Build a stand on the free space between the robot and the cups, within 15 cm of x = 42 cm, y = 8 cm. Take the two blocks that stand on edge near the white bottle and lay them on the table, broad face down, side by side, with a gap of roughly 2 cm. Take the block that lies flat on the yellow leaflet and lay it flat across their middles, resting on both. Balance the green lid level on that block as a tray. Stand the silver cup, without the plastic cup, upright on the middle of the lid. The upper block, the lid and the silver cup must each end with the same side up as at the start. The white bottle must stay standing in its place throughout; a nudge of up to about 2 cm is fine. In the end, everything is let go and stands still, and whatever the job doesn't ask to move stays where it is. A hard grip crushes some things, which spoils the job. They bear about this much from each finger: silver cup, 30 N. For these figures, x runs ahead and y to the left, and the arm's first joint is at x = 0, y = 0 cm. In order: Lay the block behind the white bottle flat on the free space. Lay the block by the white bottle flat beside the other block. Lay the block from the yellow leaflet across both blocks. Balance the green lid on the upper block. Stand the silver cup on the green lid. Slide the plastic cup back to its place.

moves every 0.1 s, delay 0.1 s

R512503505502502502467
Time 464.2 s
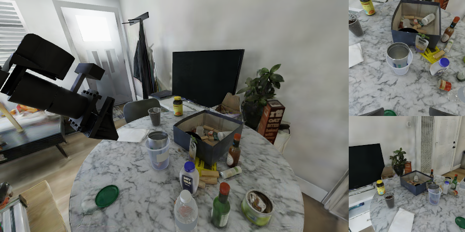C527 R454551331548568556577499436073

R524506509505504503467
R547512513506508506479
R563519514506512509500
R572525513506514512507
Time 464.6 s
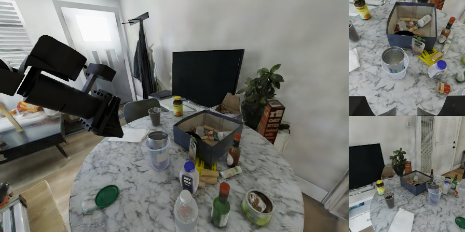C527 R465554332550568554571504430043

R573528512506515513500
R568531509505515514500
R564534507503516515500
R563538506503516515500
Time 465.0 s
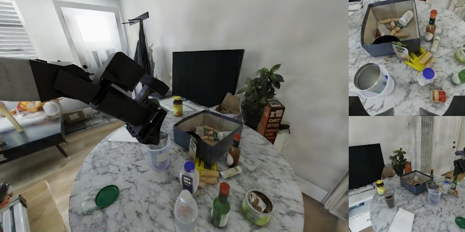C527 R490563334551572548556514419040

R563542505502517516500
R559548503502518518500
R556552501501519520500
R553561503503519520500
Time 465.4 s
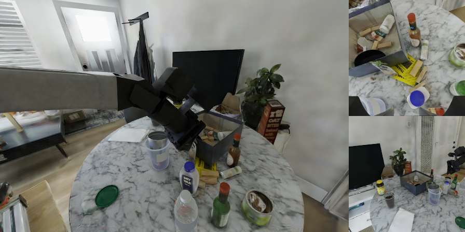C527 R514573337551576541539523411040

R551569504504520518500
R539563503504516514500
R528553502504513511500
R511546496500509510500
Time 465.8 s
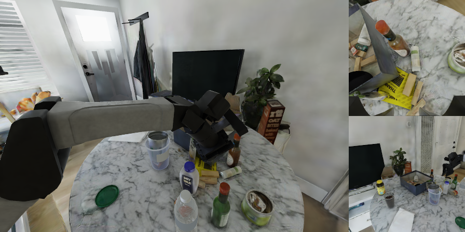C527 R531590339550579537521530407040

R502542492498506510500
R497535491497504509500
R496530491497503508500
R495525491497503507500
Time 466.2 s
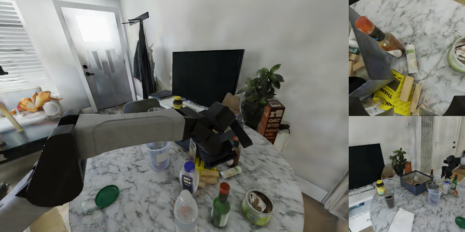C527 R533595339548580536517531407040

R495521492497502506500
R496520493497502506500
R496520493497502506500
R496518493497502505500
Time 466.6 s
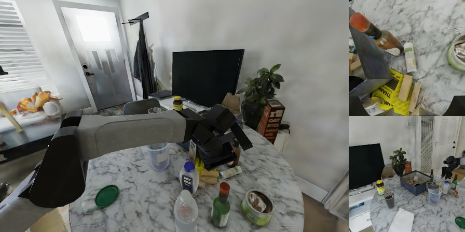C527 R532596339547581535516531406040

R495514494498501504500
R497508496
R497505499
R498504500
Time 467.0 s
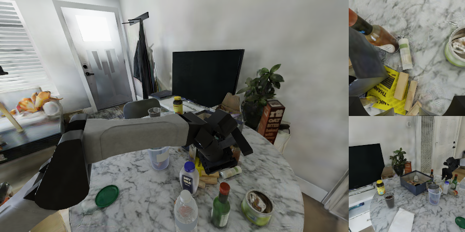C527 R532599337545583533514530406040

R498503500
hold
R501498501
R502496502
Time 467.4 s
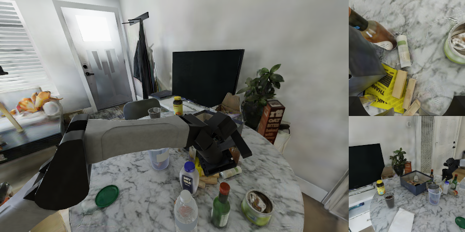C527 R531601337543584533514530406040

R502496502
R502496502
R502496502
R502496502
R502496502
R501496501
R501497501
R501497501
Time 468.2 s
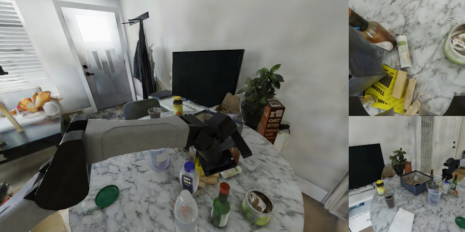C527 R531601337544583533514530406040

R501497500
R500497500
R500498500
R504511500502506501500
R508525499505511502500
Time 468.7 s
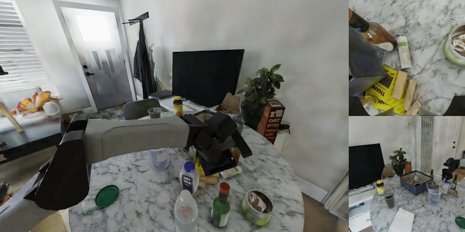C527 R531601337545583533514530406040

R511533502507517504500
R514536504509520506500
R518536509508517504500
R517540511507513502500
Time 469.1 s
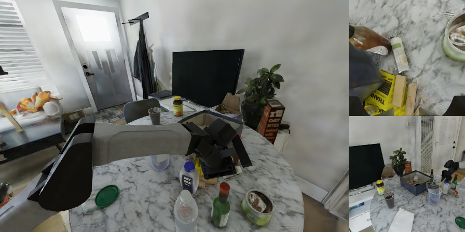C527 R534608339547582532498537407040

R514536511504507501500
R510530510502503500500
R508525506501501500500
R504523502500501502500
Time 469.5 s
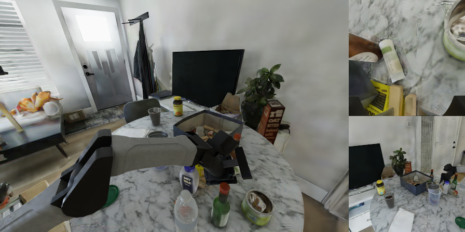C527 R537618341548582532493539408040

R501518501
R500515500
R496514498499500503500
R496513499499500503500
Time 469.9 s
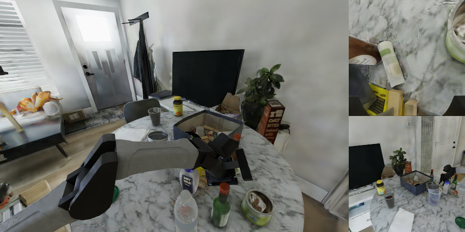C527 R539619341549581532493540409040

R496513499499500503500
R496513499499500503500
R496512498499501503500
R496509498
R498505499
hold
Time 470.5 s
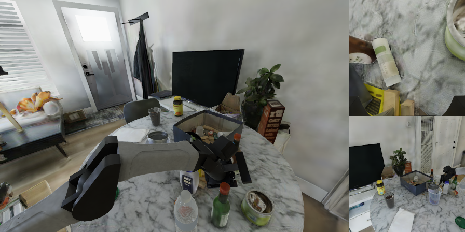C527 R538622341547583531492539408040

hold
hold
hold
hold
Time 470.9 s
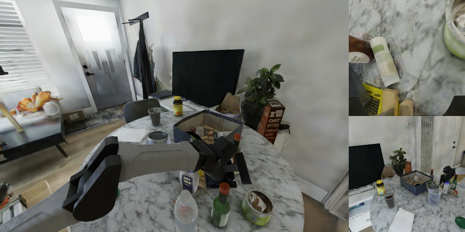C527 R538623341546583531491539408040

hold
R500499500500499500460
R500499500500500500460
R500500500500500500473
R499502500499500500487
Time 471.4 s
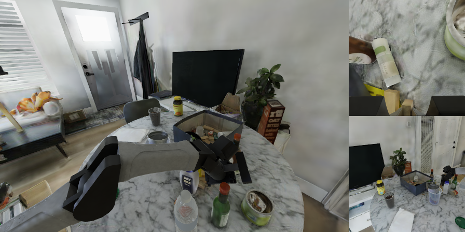C527 R538622341547583531491539408014

R499502499499500500487
R499502499500499500487
R503487501501500498490
R507473503502500495490
R505462506503501495490
R504452509504502495490
R503427516509508495490
R503402523514513494490
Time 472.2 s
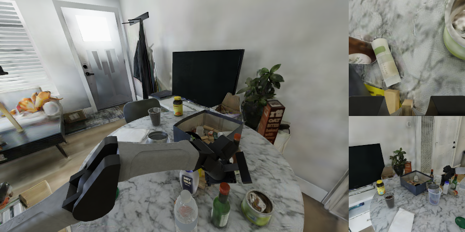C527 R537621341546583530488539409013

R500387526519516492490
R496382527523517489490
R480393516522515489490
R469410508521512489490
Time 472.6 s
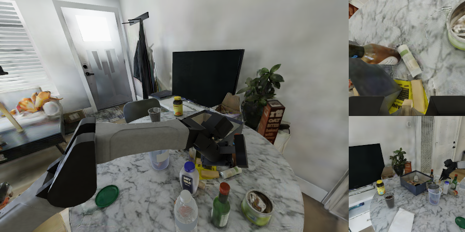C527 R533595347554577534477553418013

R457430499520510490490
R451440496520509489490
R444452491520510488490
R441457489521510486490
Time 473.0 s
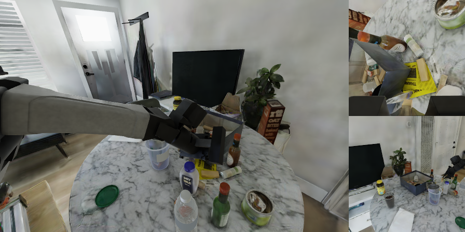C527 R513585343558572538470562428013

R443470489521511485490
R447481489520512484490
R458492494518513485490
R466499497516514486490
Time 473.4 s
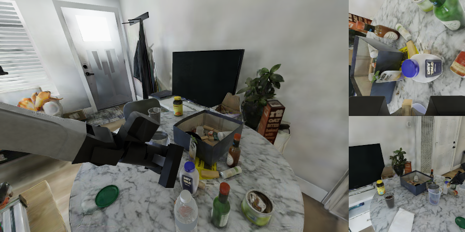C527 R489588336565565539467571438013

R476501503515514486490
R481503504515515486490
R484503507515516486490
R487505509515517486490
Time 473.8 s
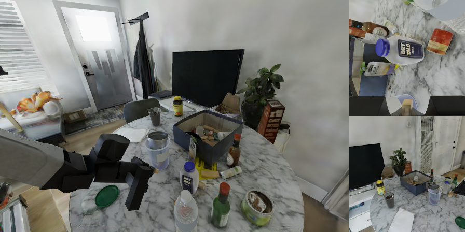C527 R476599336573559535465576446013

R489513511514516488490
R490519511513515491490
R494521509511511492490
R498518510510507493490
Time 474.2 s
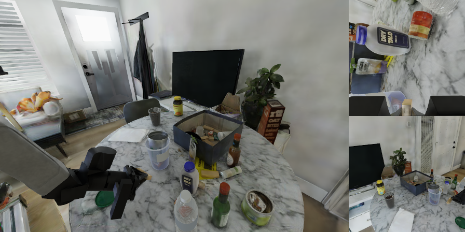C527 R468612339578555529463579451013

R501513508508504494490
R502509506507501495490
R502501506507500495490
R502498505506500495490
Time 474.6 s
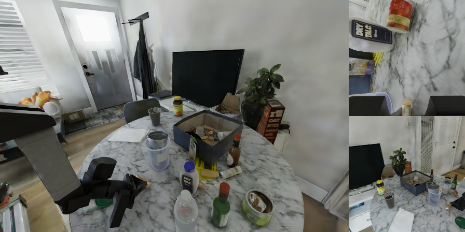C527 R467622339580554528463580453012

R501497503504500497490
R498501500501500499490
R497501499
R497501499
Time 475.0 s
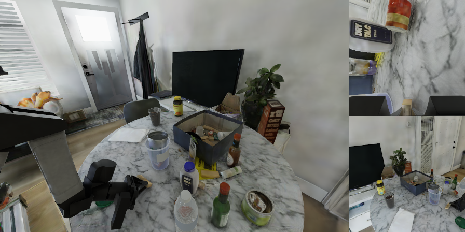C527 R468622340581551529464582456012

R497501499
R497501499
R497501499
R497501499
R497500499
R497501498
R498501498
hold
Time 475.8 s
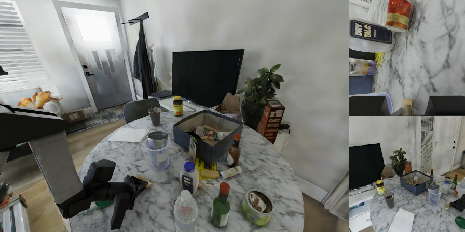C527 R468622339581551529464582456012

hold
hold
R498500497499500501514
R497500495498500501514
R496497495499500501514
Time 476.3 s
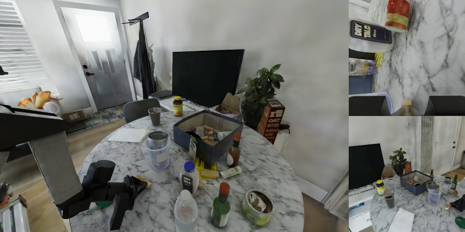C527 R467623339581552529464582455026

R498493496500500499500
R496491494
R495489493502501499500
R491487490500500500500
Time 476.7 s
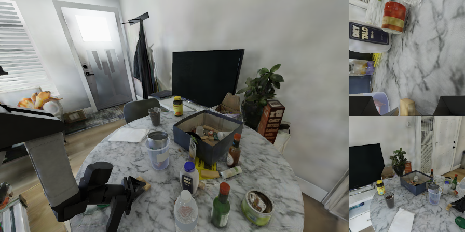C527 R465622336580553528463581454026

R490485488497500502500
R495480489494497502500
R501476492493495502500
R507476491489492503512
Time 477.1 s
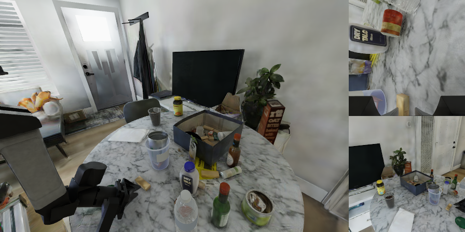C527 R462618332578556527462578450026

R511479487485491506512
R519476488481490508508
R525472490479488508500
R535466491476485509500
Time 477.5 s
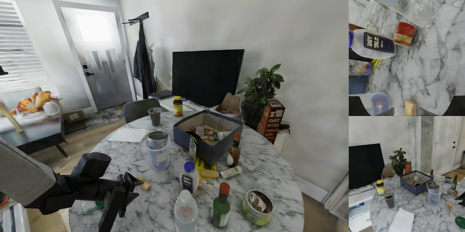C527 R469609329574563523462568437038

R541464488472483510500
R545463488473484510500
R545464490476485510500
R541475490477485511500
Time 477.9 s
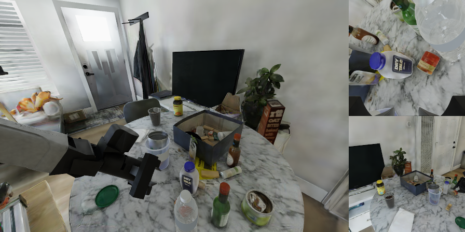C527 R489592328570569518468553421038

R539481489477486513500
R539488491478486513500
R542490493479485512500
R543497497481485512500
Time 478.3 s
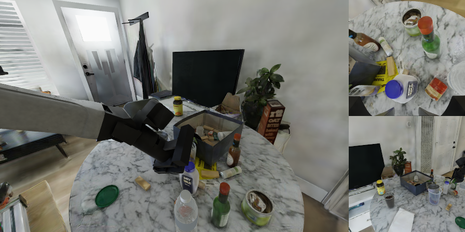C527 R506585328562578511474533409038

R543503499481485512500
R544525508488486512500
R544543515495486511500
R540539520505489505500
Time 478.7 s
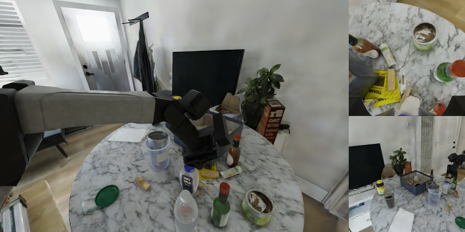C527 R525590333555583508484520403038

R539526524512491498500
R522520512509496500500
R516518504505499500500
R513509501
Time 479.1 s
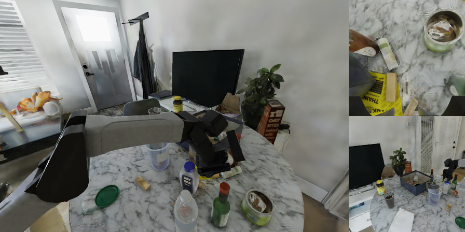C527 R530603336548586515488523403038

R510505499
R511499500502500497500
R511493501502500496500
R512493501503500496500
